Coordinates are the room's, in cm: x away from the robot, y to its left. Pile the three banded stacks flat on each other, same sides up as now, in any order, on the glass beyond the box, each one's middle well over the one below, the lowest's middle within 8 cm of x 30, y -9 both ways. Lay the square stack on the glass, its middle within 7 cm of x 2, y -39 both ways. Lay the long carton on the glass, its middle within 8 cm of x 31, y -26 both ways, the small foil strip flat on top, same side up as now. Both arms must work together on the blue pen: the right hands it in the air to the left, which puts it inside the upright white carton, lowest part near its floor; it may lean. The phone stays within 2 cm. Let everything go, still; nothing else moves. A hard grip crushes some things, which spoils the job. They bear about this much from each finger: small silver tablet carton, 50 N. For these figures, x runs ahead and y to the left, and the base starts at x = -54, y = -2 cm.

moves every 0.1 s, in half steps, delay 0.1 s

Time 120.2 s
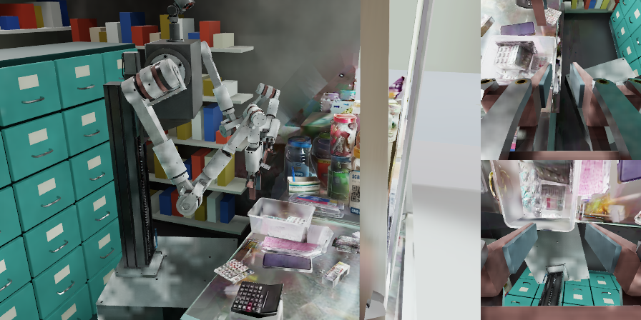C520 R512659599504599513468514406059e458646570 L517645643477574437406500535023e496632755 E500554

R468466463500500500518
R450444442500500500518
R472462461500502498513
R496490490
hold
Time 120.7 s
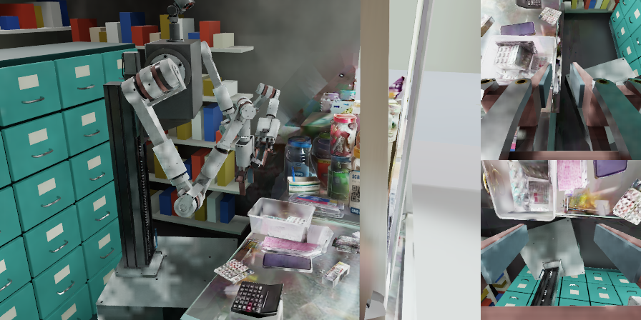C520 R504650589504599513466514407077e460645565 L517645643477574437406500535023e496632755 E500554

hold
hold
hold
hold
hold
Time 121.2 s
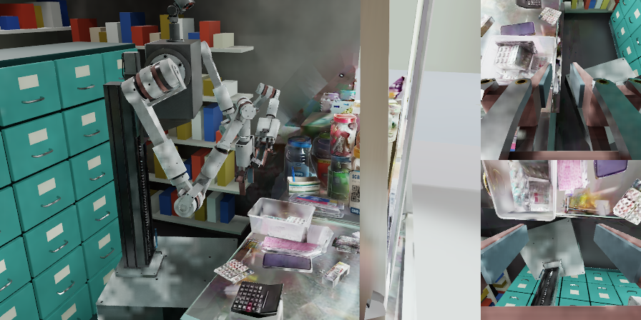C520 R504650589504599513466514407077e460645565 L517645643477574437406500535023e496632755 E500554

hold
hold
hold
hold
hold
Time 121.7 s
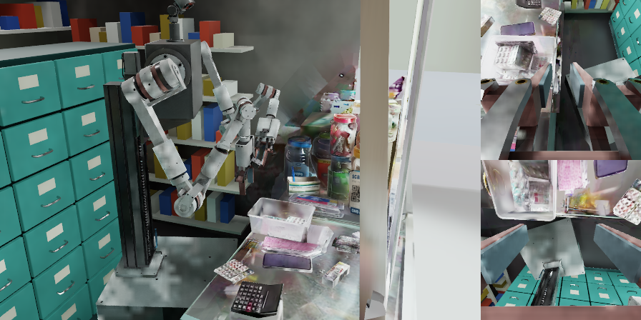C520 R504650589504599513466514407077e460645565 L517645643477574437406500535023e496632755 E500554

hold
hold
hold
hold
hold
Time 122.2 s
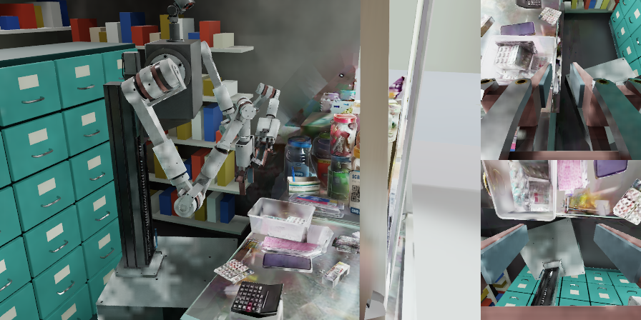C520 R504650589504599513466514407077e460645565 L517645643477574437406500535023e496632755 E500554

done
